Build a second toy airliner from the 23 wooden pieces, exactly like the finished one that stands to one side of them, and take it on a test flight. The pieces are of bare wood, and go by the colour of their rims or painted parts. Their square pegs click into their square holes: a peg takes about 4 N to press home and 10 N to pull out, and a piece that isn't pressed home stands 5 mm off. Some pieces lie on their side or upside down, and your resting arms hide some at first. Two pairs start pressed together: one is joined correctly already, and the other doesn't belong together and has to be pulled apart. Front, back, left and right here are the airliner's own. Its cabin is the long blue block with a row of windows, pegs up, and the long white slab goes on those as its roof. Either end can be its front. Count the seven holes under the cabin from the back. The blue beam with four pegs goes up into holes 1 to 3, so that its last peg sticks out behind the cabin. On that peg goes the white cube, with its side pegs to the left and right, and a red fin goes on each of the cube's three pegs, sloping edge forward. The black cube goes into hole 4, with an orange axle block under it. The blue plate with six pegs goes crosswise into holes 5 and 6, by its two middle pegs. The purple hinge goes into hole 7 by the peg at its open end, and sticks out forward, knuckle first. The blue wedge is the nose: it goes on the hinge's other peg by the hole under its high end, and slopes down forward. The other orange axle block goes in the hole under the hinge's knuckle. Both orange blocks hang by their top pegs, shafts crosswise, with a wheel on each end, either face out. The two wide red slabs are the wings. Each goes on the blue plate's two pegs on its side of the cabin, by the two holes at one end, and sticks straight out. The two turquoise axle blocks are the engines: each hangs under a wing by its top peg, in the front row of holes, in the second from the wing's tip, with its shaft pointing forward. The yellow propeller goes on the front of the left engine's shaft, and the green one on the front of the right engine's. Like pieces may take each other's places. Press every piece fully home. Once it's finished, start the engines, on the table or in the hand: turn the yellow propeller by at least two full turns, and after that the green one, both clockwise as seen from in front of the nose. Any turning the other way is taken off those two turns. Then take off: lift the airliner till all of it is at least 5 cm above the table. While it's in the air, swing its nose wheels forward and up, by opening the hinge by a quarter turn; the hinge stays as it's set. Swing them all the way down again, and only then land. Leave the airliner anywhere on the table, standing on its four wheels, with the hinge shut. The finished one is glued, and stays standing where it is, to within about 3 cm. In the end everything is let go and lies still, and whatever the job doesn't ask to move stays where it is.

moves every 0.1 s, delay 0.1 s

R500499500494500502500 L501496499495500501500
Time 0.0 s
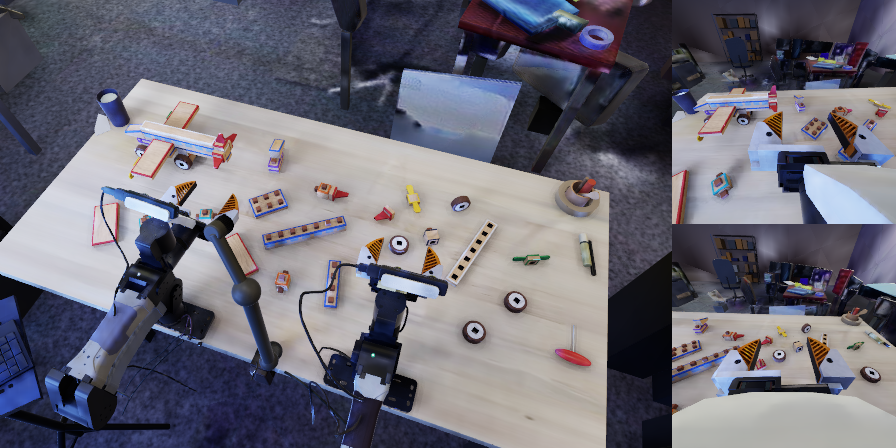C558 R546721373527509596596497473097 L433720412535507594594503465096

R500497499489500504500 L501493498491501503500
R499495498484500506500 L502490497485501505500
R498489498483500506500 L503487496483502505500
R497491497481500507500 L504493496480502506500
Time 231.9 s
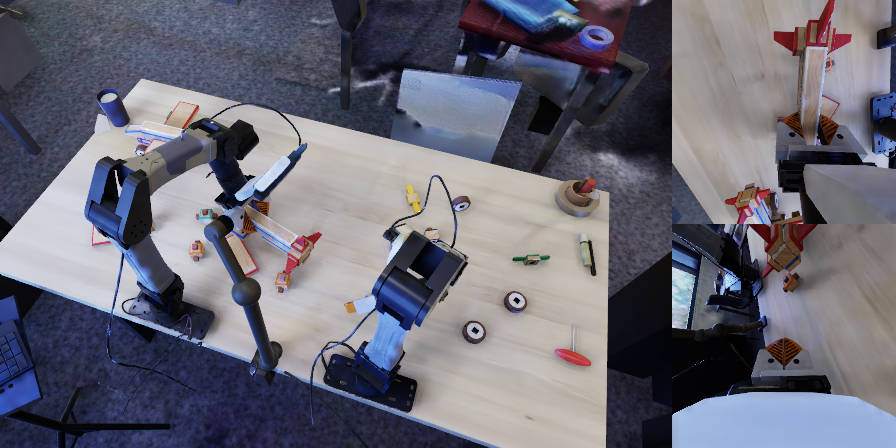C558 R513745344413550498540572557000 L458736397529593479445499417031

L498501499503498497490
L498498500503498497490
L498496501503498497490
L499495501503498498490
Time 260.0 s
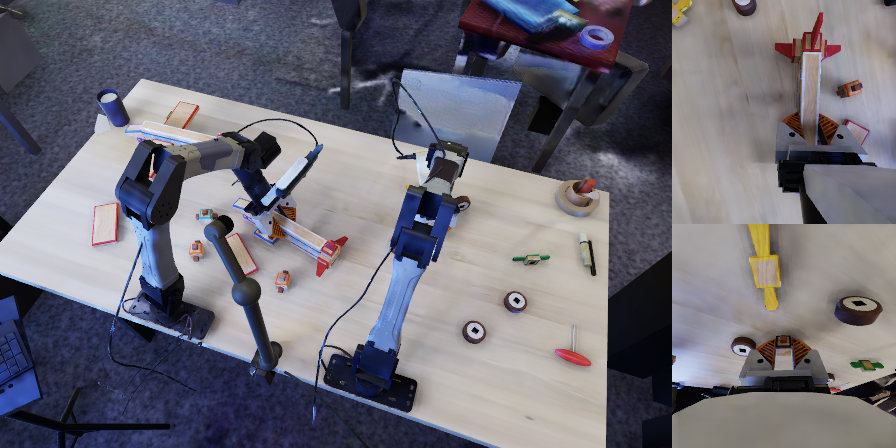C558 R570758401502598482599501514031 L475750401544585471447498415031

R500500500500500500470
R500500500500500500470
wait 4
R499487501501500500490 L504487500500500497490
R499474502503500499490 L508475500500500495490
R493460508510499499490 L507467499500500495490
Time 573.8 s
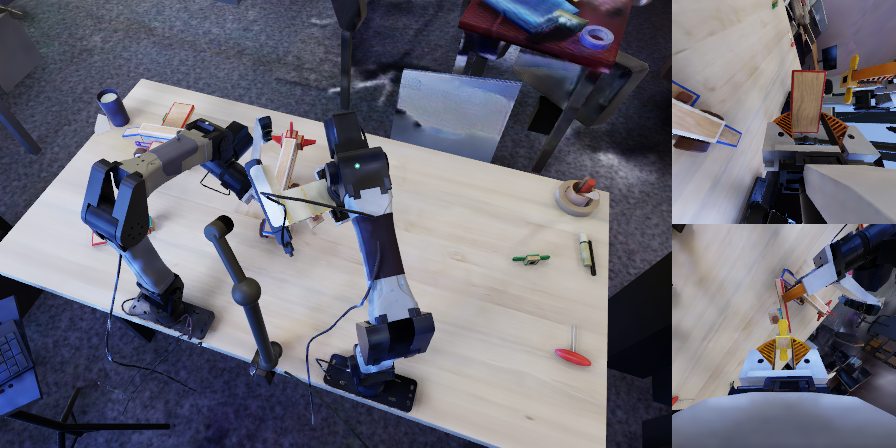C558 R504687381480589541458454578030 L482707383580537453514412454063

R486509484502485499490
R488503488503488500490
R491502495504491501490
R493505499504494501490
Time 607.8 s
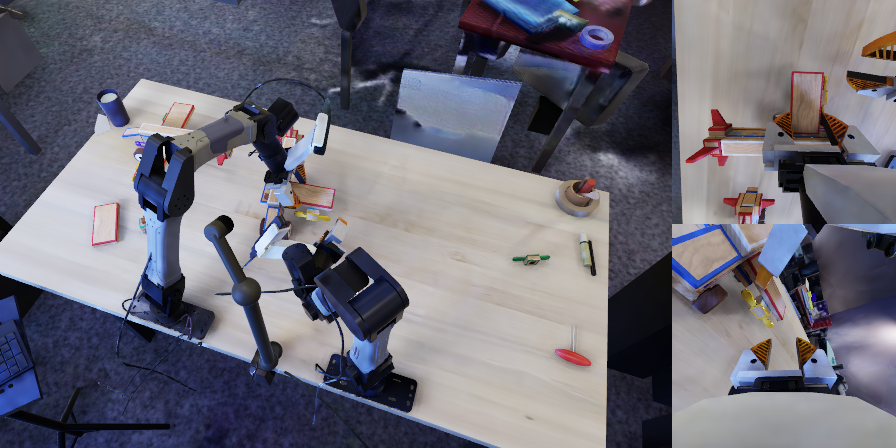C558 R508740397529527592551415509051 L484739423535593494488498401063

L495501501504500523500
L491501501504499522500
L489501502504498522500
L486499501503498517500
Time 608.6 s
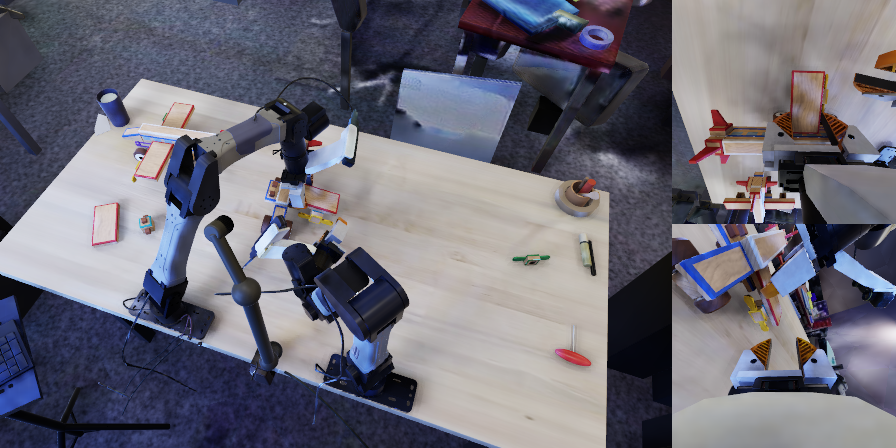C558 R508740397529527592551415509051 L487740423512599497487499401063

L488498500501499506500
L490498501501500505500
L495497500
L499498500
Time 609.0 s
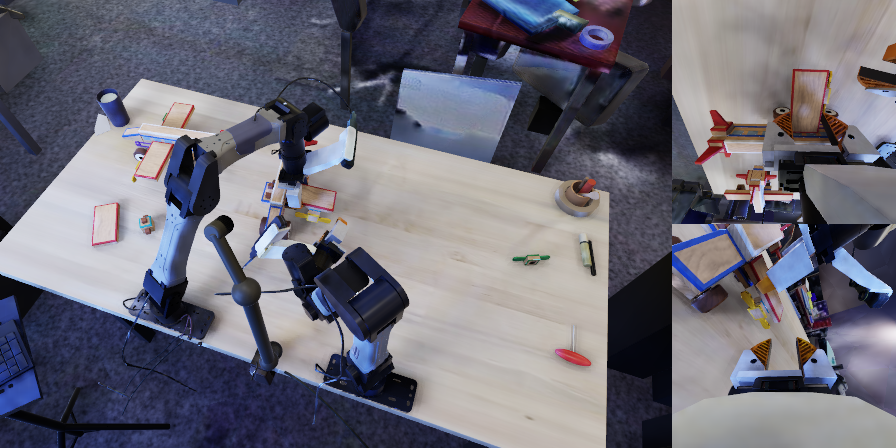C558 R508740397529527592551415509051 L484740423506600499488499401063

L502499499
L504499499
L504500499
L504500499
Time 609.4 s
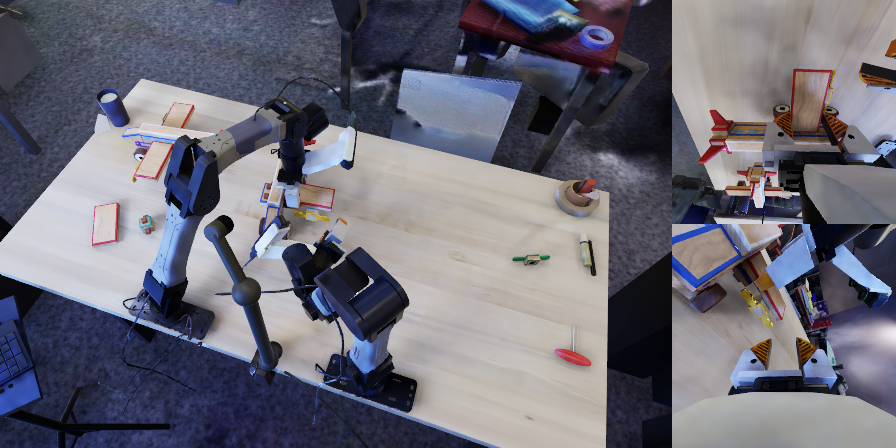C558 R508740397529527592551415509051 L483740423505600499488500401063

L504500500
L503500500
L503500500
L503500500
L503500500
L503500500
L503500500
L503500500
L503500500
L503500500
L503500500
L503500500
L502500500500500499490
L502500500
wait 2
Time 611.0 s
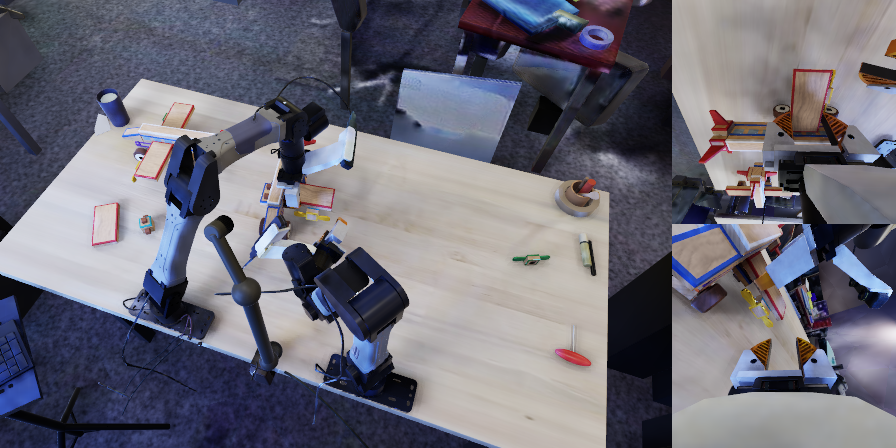C558 R508740397529527592551415509051 L483740423505600499488500401063

hold
L500500499499500498490
L498501499499500496490
L497501499498500495490
L496501499498500494490
L496500499499500496490
L497501499
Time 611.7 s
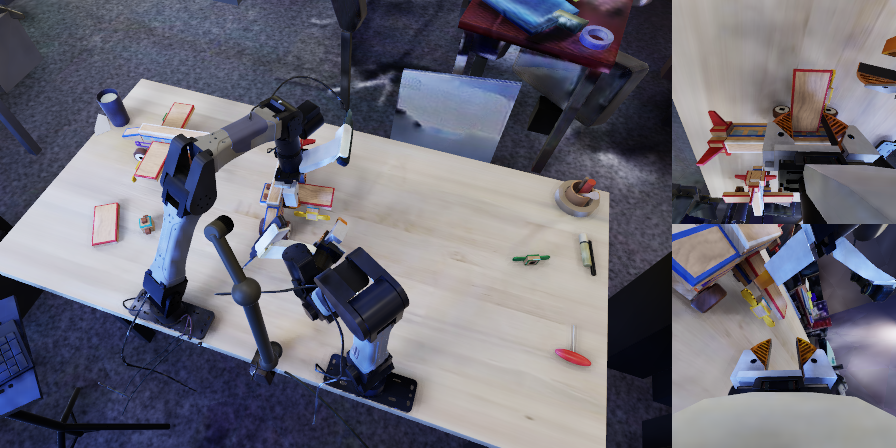C558 R508740397529527592551415509051 L482740423510599497488498401063

L497501499
L497501499
L497501499
L497501499
L497501499
L497501499
L497504499
L497506499
L496507499
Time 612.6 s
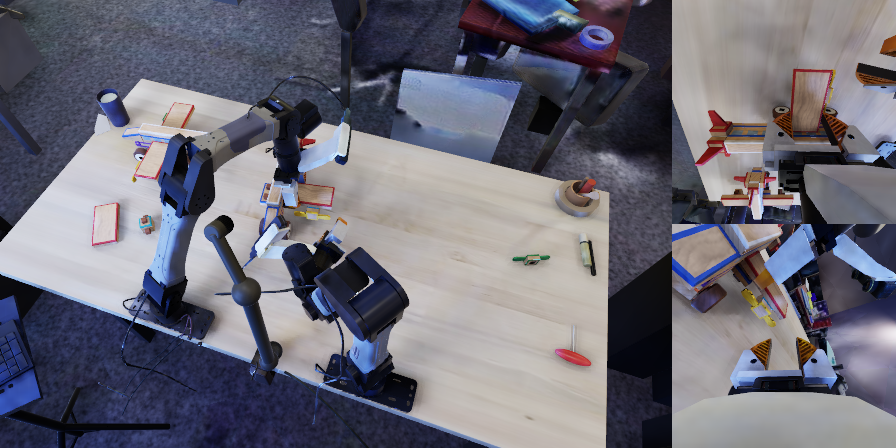C558 R508740397529527592551415509051 L482740423511599496488498401063

L496507498
L496508498
L496509498499500502490
L495509498
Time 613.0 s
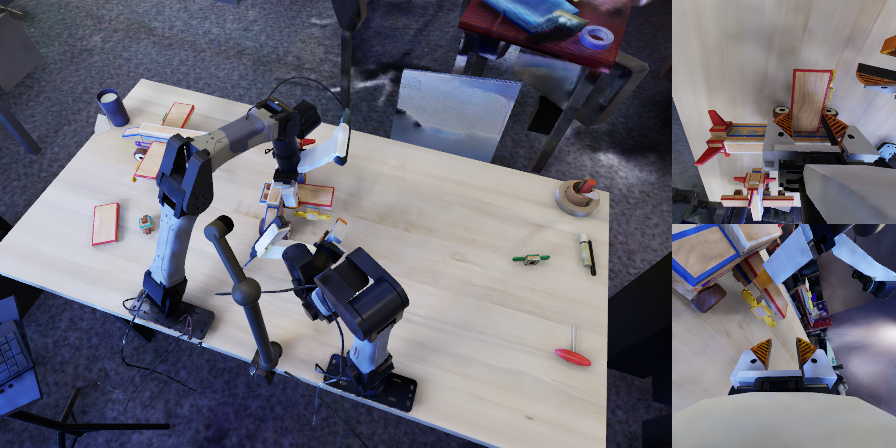C558 R508740397529527592551415509051 L482740423512599497488498401063

L495510497498500503490
L495511497498500503490
L494512497498500503490
L494512496498500503490
L494513496498500503490
L494514496497500504490
L493514496497500504490
L493514496497500504490
L493515496497500504490
L493515495497500504490
L493515495497500504490
L493516495497500504490
L492516495497500504490
L493516495497500504490
L493516495497500505490
L492516495497500505490
L492516495496500505490
L492516495496500505490
L492516494496500505490
L492517494496499505490
L492517494496500505490
L492517494496500505490
L492518494496500505490
L492518494496500505490
L492518494496500505490
L491519494496500506490
L491519494496500506490
L491519493496500506490
L491519493496500506490
L491520493496500506490
L491520493495500506490
L491520493495500506490
L491520493495500506490
L491520493495500506490
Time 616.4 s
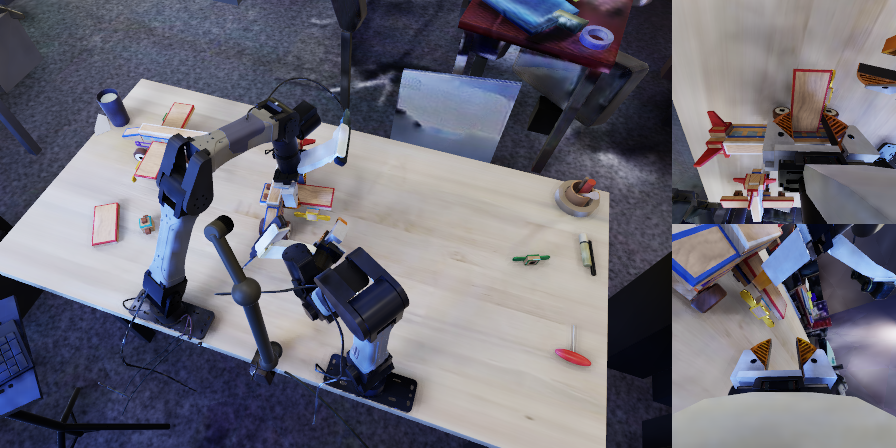C558 R508740397529527592551415509051 L482741423512599497488498401063

L491520493495500506490
L491519493496500506490
L491519493496500506490
L491519493495500506490
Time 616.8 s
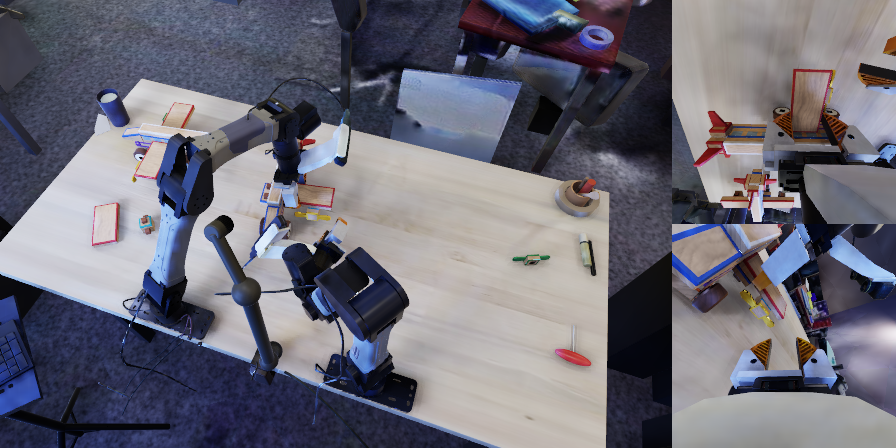C558 R508740397529527592551415509051 L483741423512599497488499401063

L490519492495500506490
L490519492495500506490
L491519493495500506490
L491519492495500506490
L491519492495500506490
L491519493495500506490
L491519493496500506490
L495510496498500504490
L498501499500500502490
L497501499
L497502500
L496502500
L497502500
L497502500
L497502500
L496502500
L496502500
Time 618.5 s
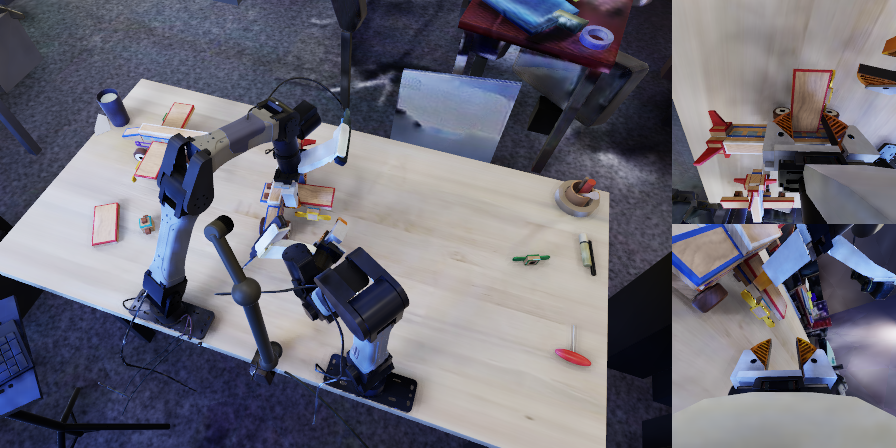C558 R508740397529527592551415509051 L483741423513599497488498401063

L496502500
L497502500
L496502500
L497502500
L497502500
L497502500
L497502501
L497502501
L497502500
L498501500
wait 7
L502497498500501499521
L505494498500501498521
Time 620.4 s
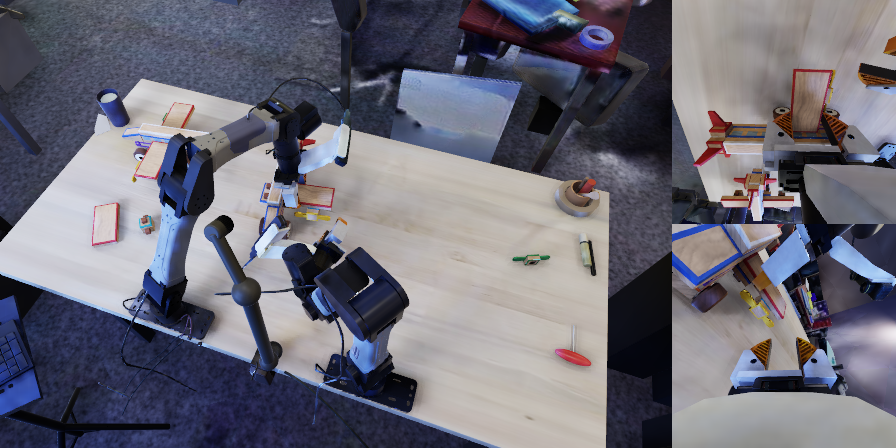C558 R508740397529527592551415509051 L482741423511599497488498401065

R508502498499503504491 L505485499501501497515
R516504495498507508491 L506473502502501495500
R526507494498511512494 L509456507506500493500
R532510492498513514500 L511447510508500492500
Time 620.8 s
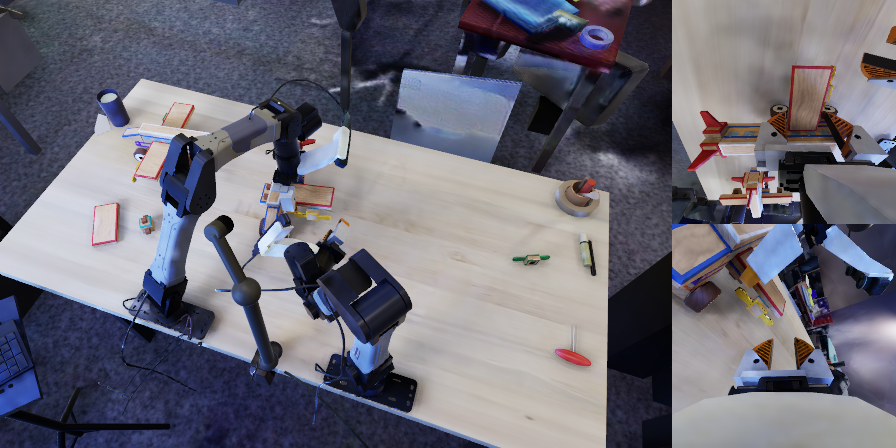C558 R510740397531528591555417507043 L481740423508600495488496401082

R535514492497515515500 L514453514513499490500
R537516490497516515500 L516461517517498488500
R537516490497517515500 L513473513514498490500
R537514490498518515500 L513472510512499490500
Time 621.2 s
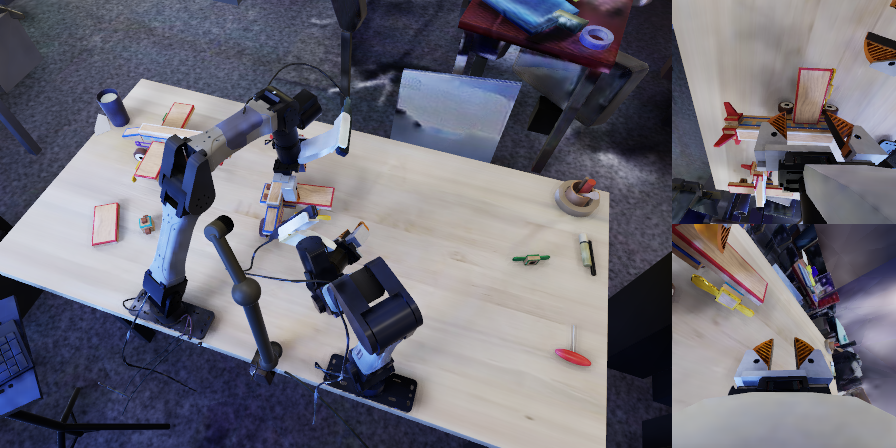C558 R522742396542534585567425497042 L482733426511599502490503401082

R537512491500518515500 L514470508511500490500
R536509493501518514500 L512471506509500491500
R535506495503519514500 L511472504508501491500
R534504496504519514500 L510472503507501491500
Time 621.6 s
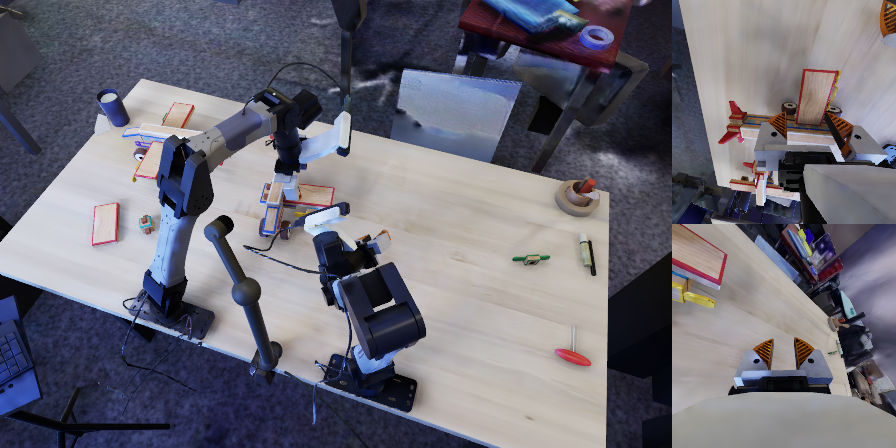C558 R535745393553540575573434483042 L483733427512599506491507401082

R535503496505519514500 L509474503507501492500
R535503495505519513500 L507481501505501494500
R535503494505519512500 L505492500502501496500
R534502495506519512500 L503501499
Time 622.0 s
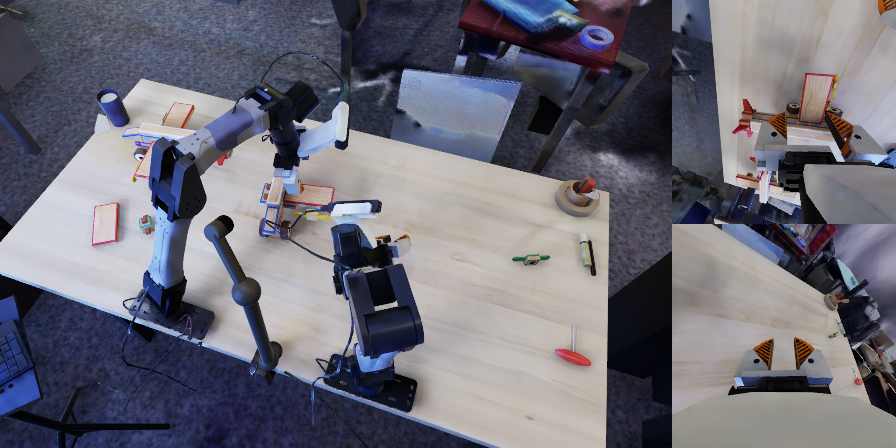C558 R548746391563544564575445464042 L485725429519597513491515402082

R535502495506519511500 L501505499
R535503494506519511500 L501504499
R535504494506519510500 L500503500
R535506493506519510500 L500503500
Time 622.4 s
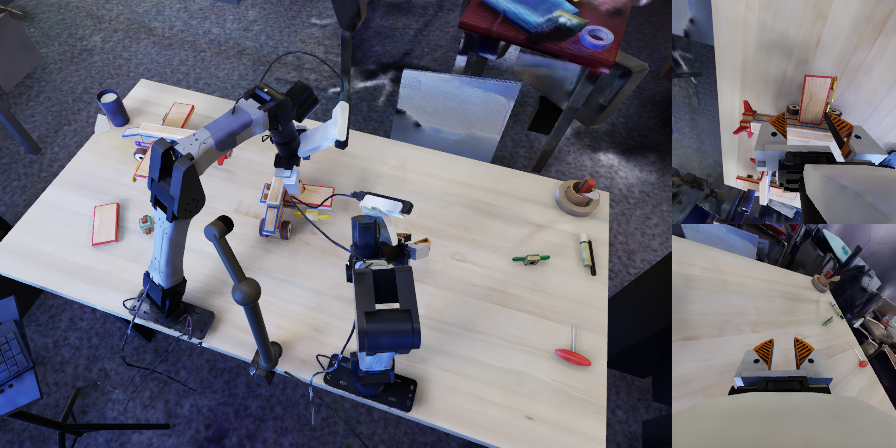C558 R560744390571546553570456444042 L486725428520597513491515402082

R535506494506519509500 L499503500
R535505494506518509500 L499503501
R534505495506518508500 L499503501
R534504494507517508500 L499502501
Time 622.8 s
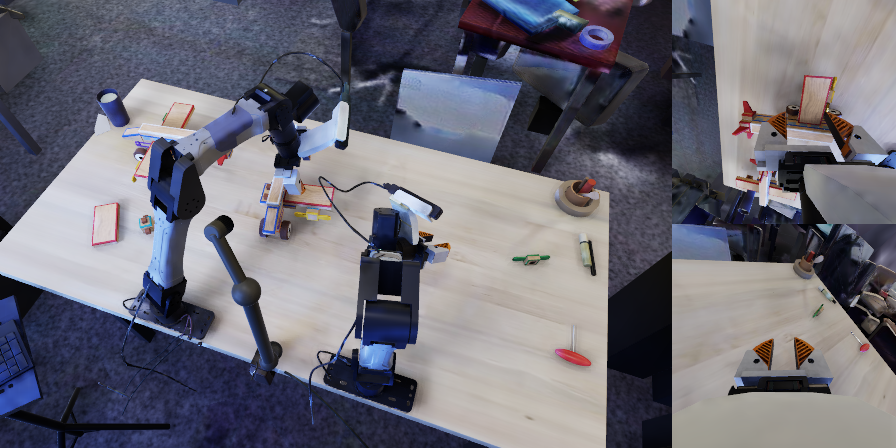C558 R572744388577548541560466427042 L486725428520597513491515401082

R534505494507517507500 L500502500
R535505494507517507500 L500502500
R535505495507516506500 L500502500
R535505495507516506500 L500502501
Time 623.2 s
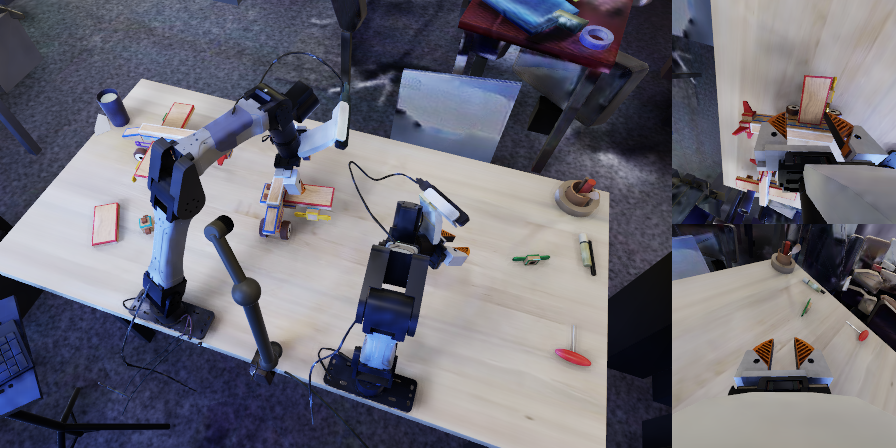C558 R585744386581550530546476415042 L486725428520597513491515401082

R535506495507515505500
R535506496507515505500
R535507496507514504500
R535507496507514504500
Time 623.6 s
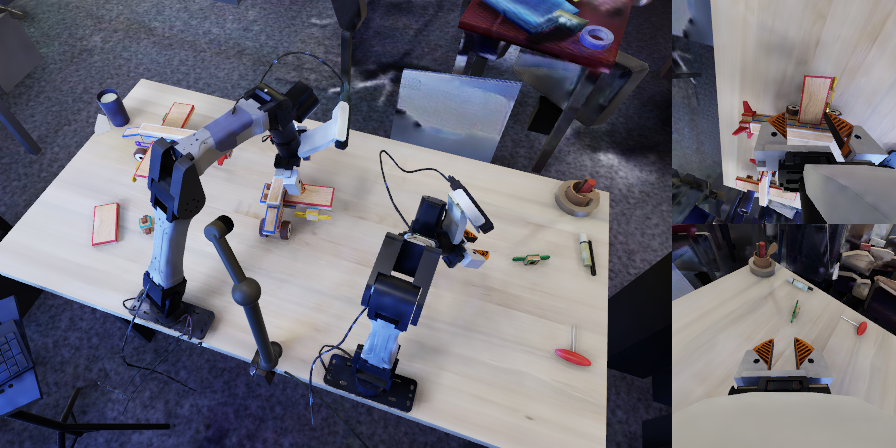C558 R597744384584550520531485406042 L486726428520597513491515401082

R535509497507513503500
R535509498507513503500
R523509499504508503500
R521509500504507502500
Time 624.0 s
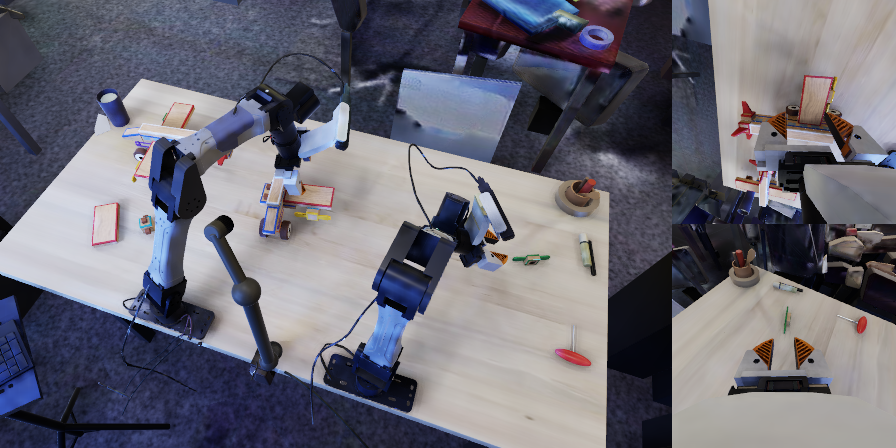C558 R609745383585551512518493402042 L486726428520597512491514401082

R519510500504506502500
R521511501503506502500
R516509500503504501500
R513508502502503501500
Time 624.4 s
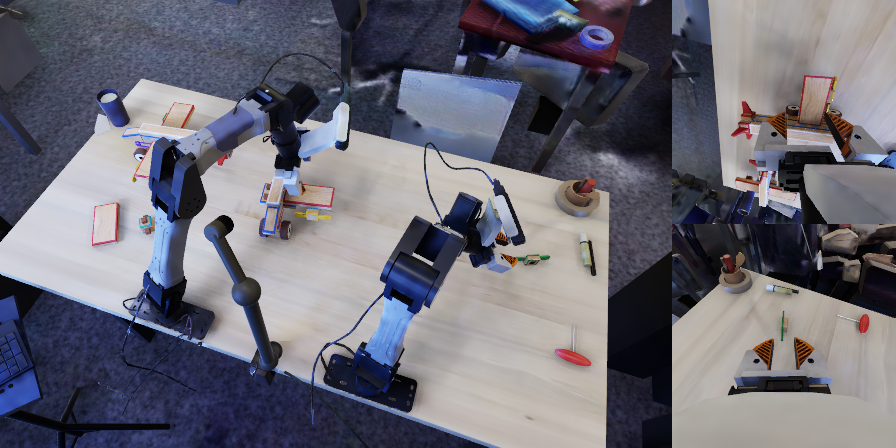C558 R615747383585551508511497401042 L486726428520597512491514401082

R511508503502502500500
R511509504
R511510503502502500500
R511509503
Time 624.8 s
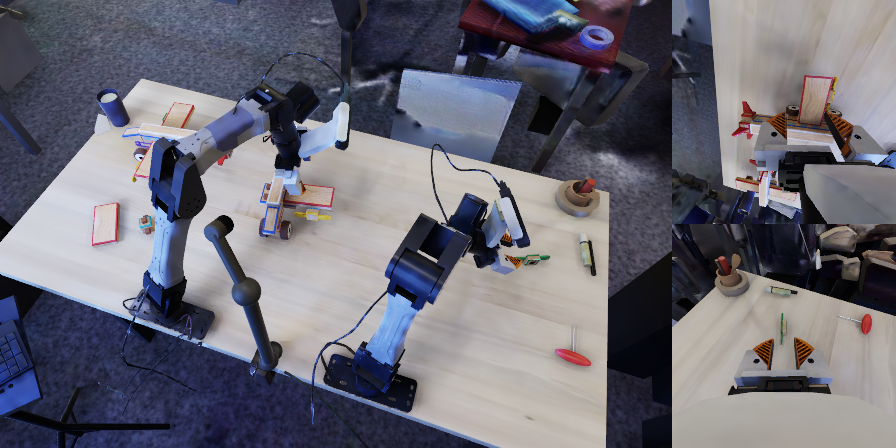C558 R618748383585551507509498400042 L486726428520597512491514401082

R511507504502502500500
R511507503
R509506503
R506506503
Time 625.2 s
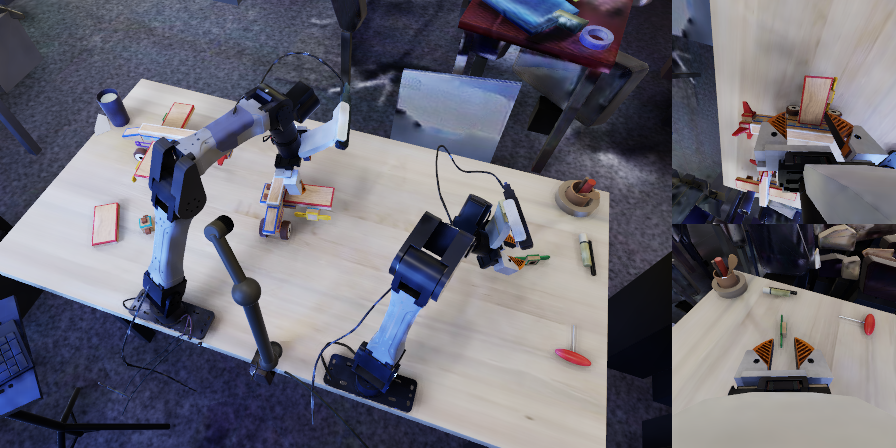C558 R620750383586551506508499400042 L486726428520597512491514401082

R504505503
R503505503
R503505503
R502505502
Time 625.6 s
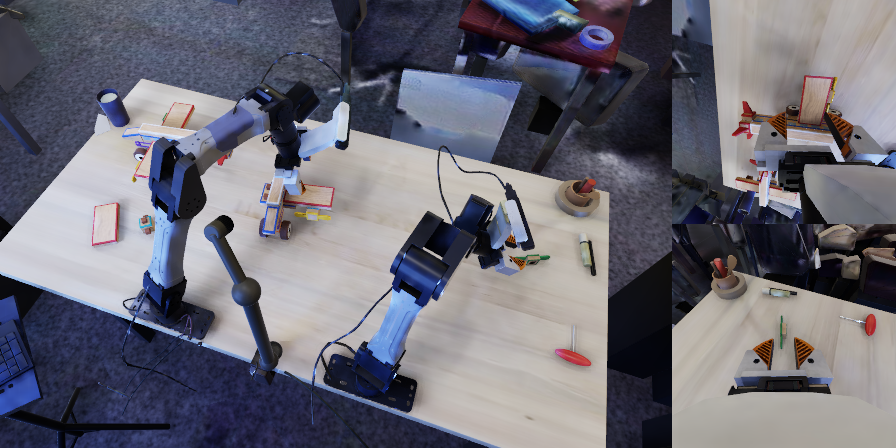C558 R621750383586551506508499400042 L486726428520597512491514401082

R502504501
R501502500
hold
hold
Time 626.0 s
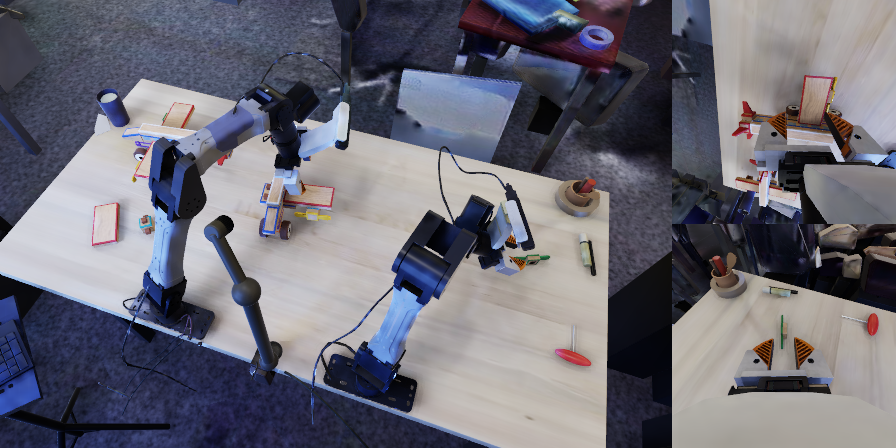C558 R622751383586551506508499400042 L486726428520597512491514401082

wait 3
R508504500501501500500
R515507501
R520510501
R518510501
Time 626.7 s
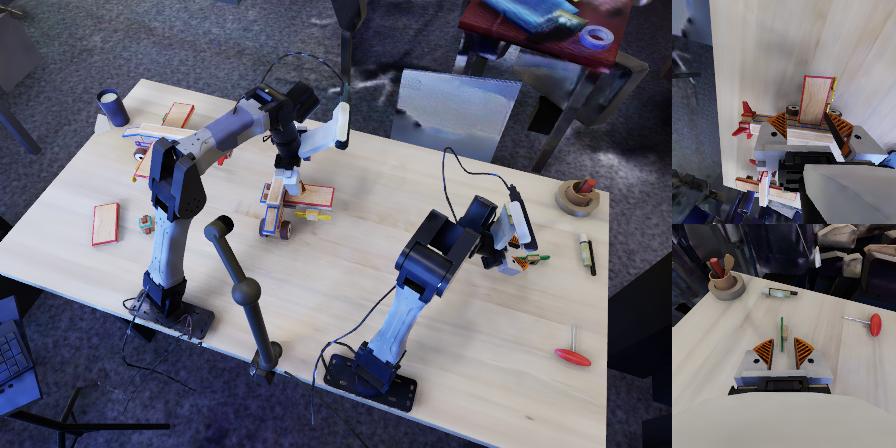C558 R625753383586551505506501400042 L486726428520597512491514401082

R515507502
R509503504
R507501504
R506502504
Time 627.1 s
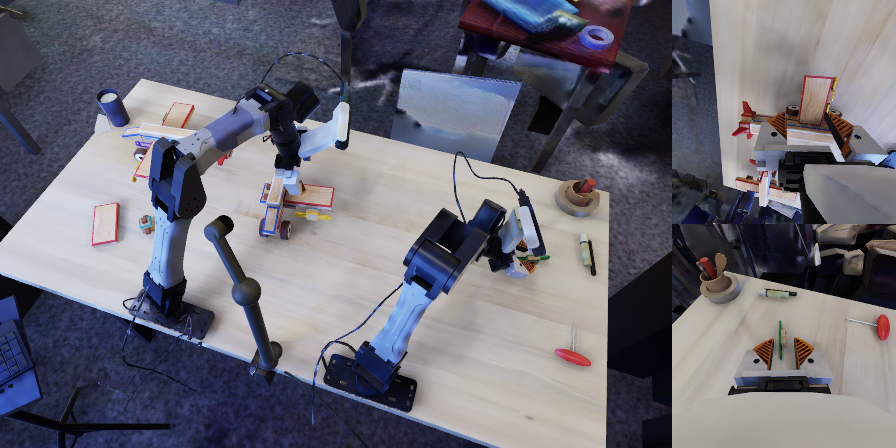C558 R629755383585552505505502400042 L486726428520597512491514401082

R507503502
R508505501
R508505501
R508504501
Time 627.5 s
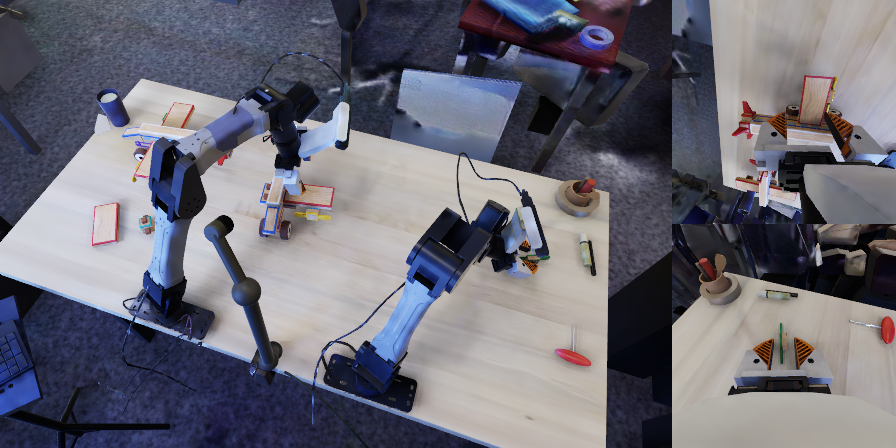C558 R632757384586552505505502400042 L486726428520597512491514401082

R505502502
R502501502
hold
hold
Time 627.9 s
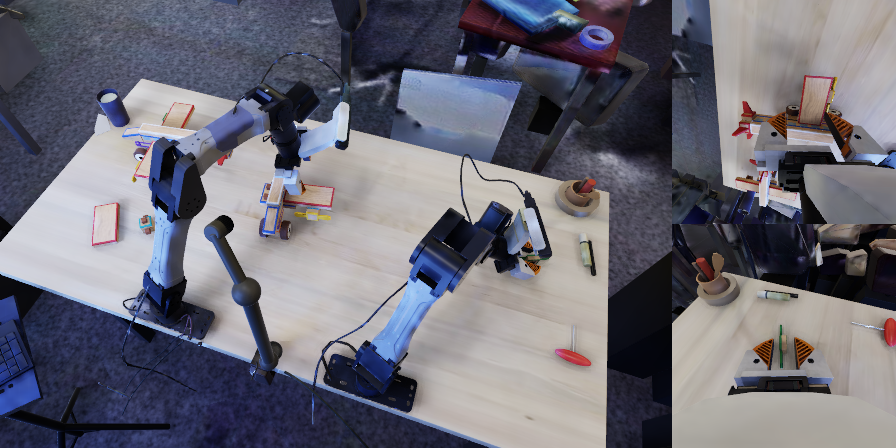C558 R633758384586552505505502400042 L486726428520597512491514401082

hold
hold
R499500501499499500460
R499500501499500500460
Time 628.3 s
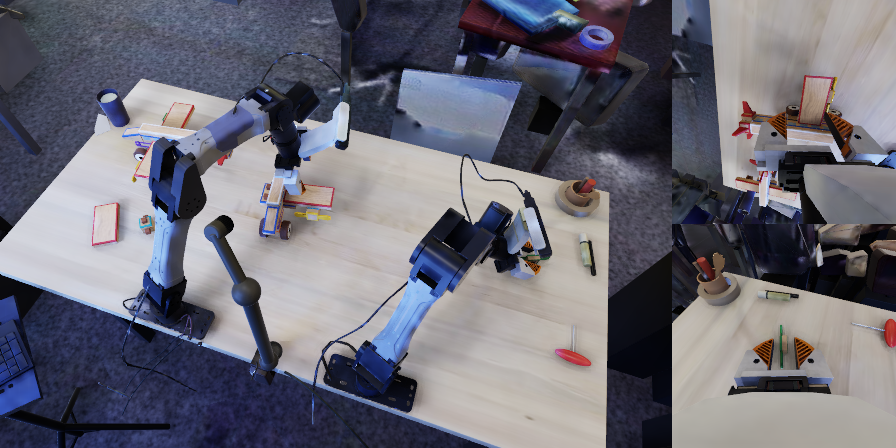C558 R633758384586551506506501400031 L486726428520597512491514401082

R500500501499500500480
R500500501500500500486
R499500500499500500486
R498501499499500500486
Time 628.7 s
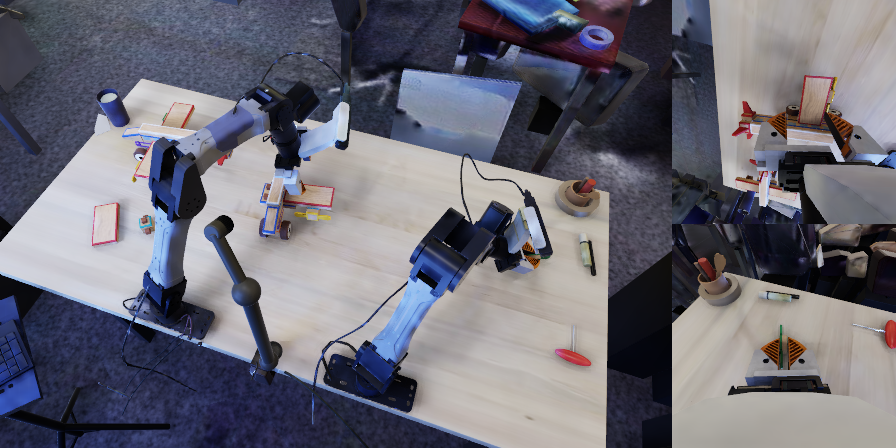C558 R634757384586551506506501400015 L486726428520597512491514401082

hold
R499501498
R499501498
R499501498
R499501498
R499501498
R500501498
R500501498
R499501498
hold
R499501498
R500501498
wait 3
R497489500 L501496501499505498475
R496476500499499501490 L502491502498510497475
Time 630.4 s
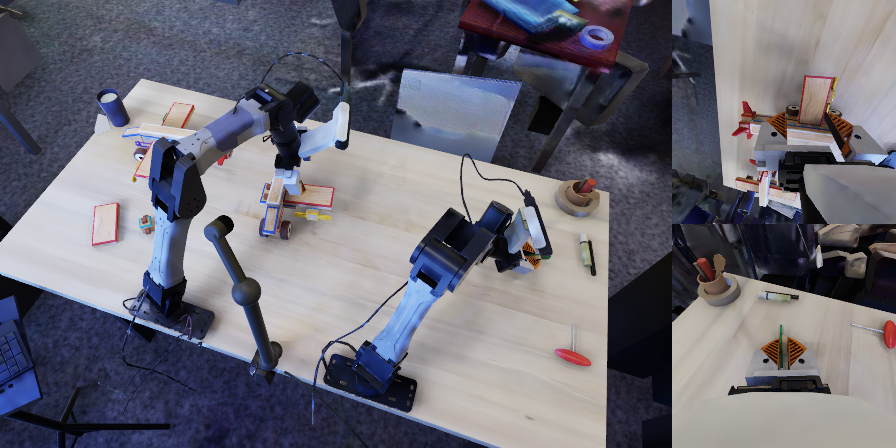C558 R634757384586551505506501400015 L486726428520597512491514401077

R484468498498498504490 L507492501498515493485
R473460497498497506490 L508498501497519491500
R466459499499495507490 L511504496497521489500
R461468499499494508490 L517505495498523487500
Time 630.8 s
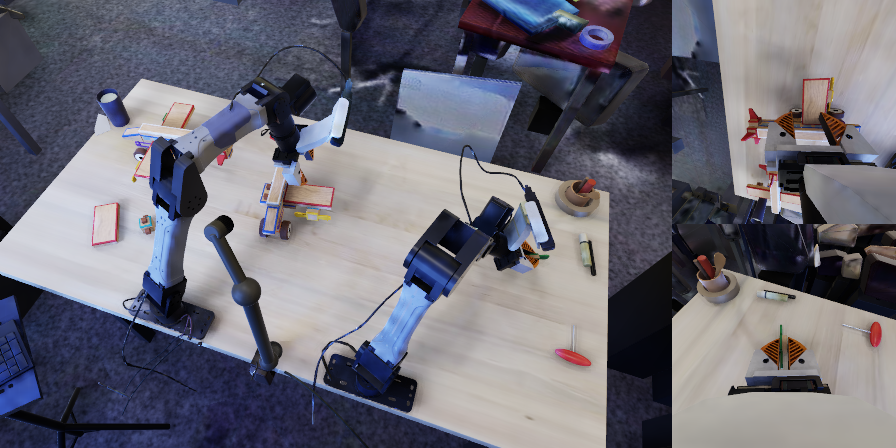C558 R630751382584554504507497400015 L488723429527596509479515403058

R458482497498494511490 L523507491499524485500
R456491495498493512490 L526505489500525484500
R455492496499493513490 L528503488501525482500
R454490497500492512490 L530498487502524481500
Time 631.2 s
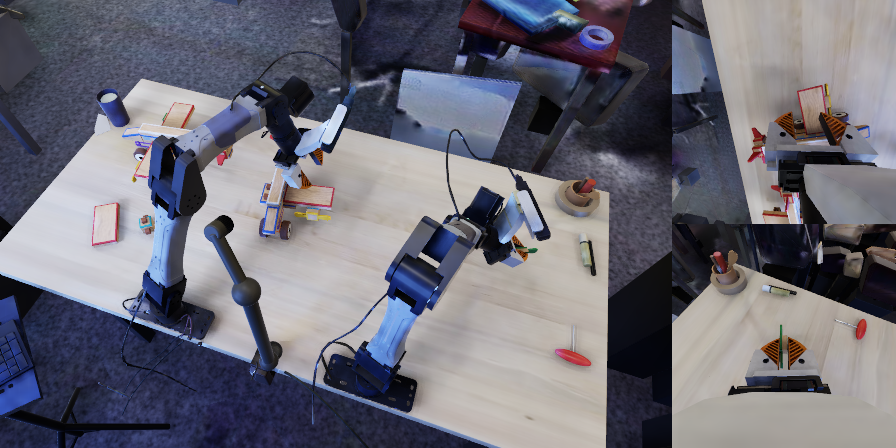C558 R619744381579560506513494401015 L493725427539592501460518410058

R455487500501492512490 L530497484503524481500
R454489500501492512490 L531494481504524480500
R454491499501492512490 L531493476504524480500
R453494497501492513490 L531490474504524479500
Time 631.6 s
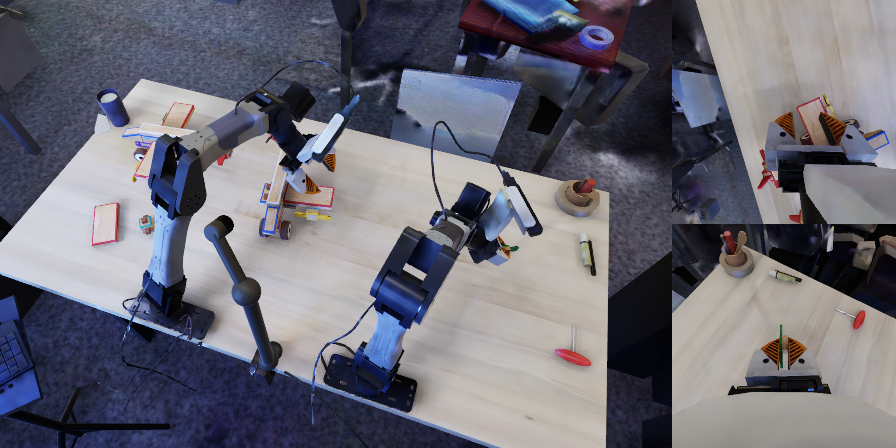C558 R607741381573567511520494402015 L500728424551586493445526420058

R452495497501491513490 L533486468505525478500
R452494497502491513490 L533483465505525477500
R452494498502491514490 L531483462505524478500
R452495498502491514490 L530482461505524478500
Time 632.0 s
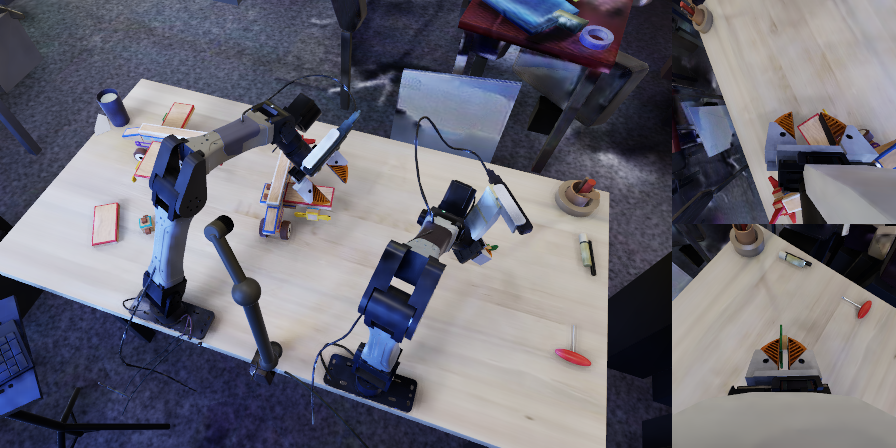C558 R594739380565574517529496404015 L508730417560578482434537434058

R451496498502490514490 L528485460504522479500
R450497498502490515490 L526487459503521480500
R450497498503490515490 L518486470502515484500
R451496498503490515490 L511484481502510488500
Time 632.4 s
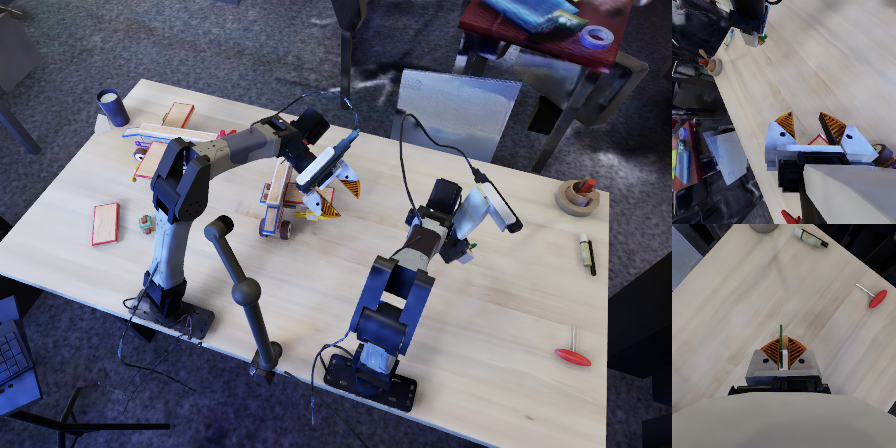C558 R582737380555580523539500408015 L515731407566569472428548450058

R450497499503489516490 L506482490501505491500
R450497499502488516490 L503484491501504493500
R449497500503488517490 L501485492500503494500
R449497500503488517490 L500486492499502495500
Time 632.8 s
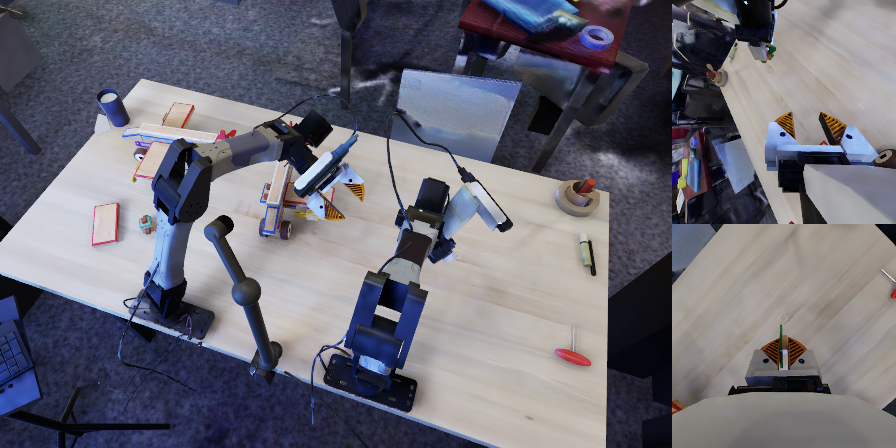C558 R570737381543586529548506412015 L517730405568566470428553454058

R448495501503487518490 L500487492499502496500
R448494502503487518490 L500492495499501497500
R448493504504486518490 L500498497
R449490506505485518490 L500502498
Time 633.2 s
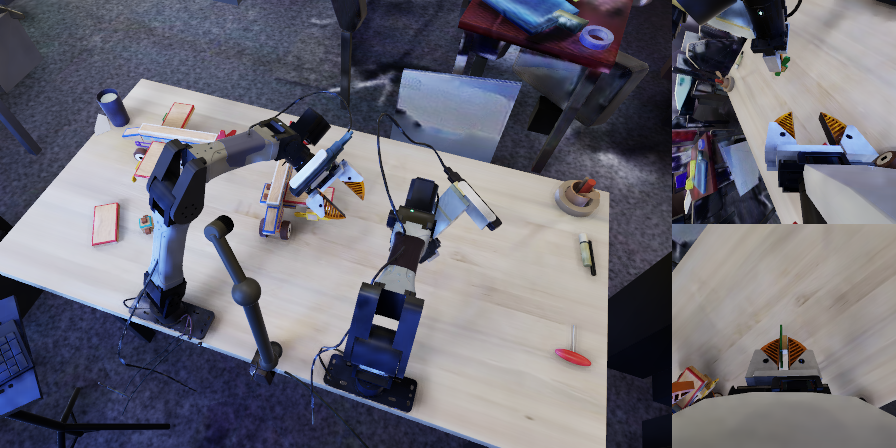C558 R557737381527590534557514419015 L517726403571563468430556455058

R450487509506484519490 L500503500
R450485510507484519490
R449481514508482519490
R449478517509481519490
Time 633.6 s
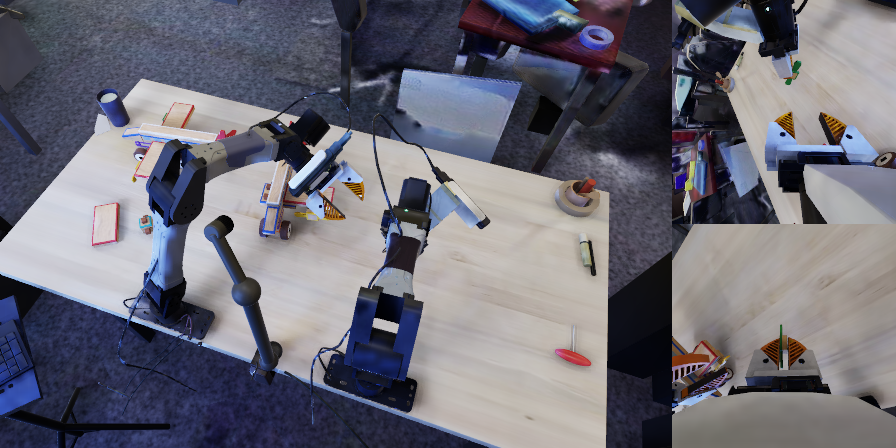C558 R545737383508592538563525427015 L517726403571563468430556455058

R451474521511480519490
R453475522511480519490
R463479517509484515490
R467480518509484514490
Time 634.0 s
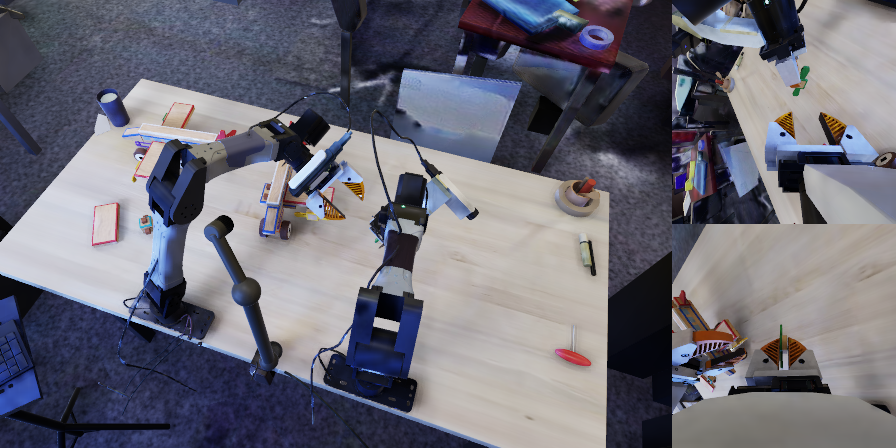C558 R534734387488589544569539439015 L517726403571563468430556455058

R470479519511485513490
R472477522512485513490
R477478519511488511490
R481478519511489510490
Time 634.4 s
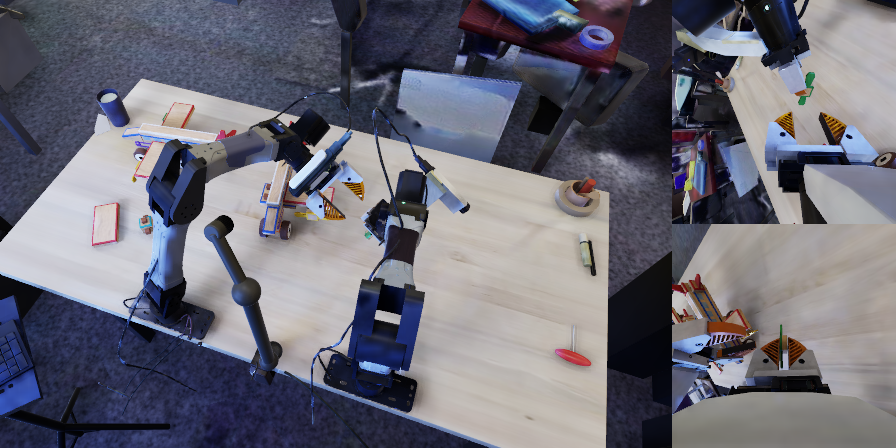C558 R528733390475586545571548448015 L517726403571563468430556455058

R484478518511490509490
R485479518511490508490
R486479518511490508490
R488479517511491508490
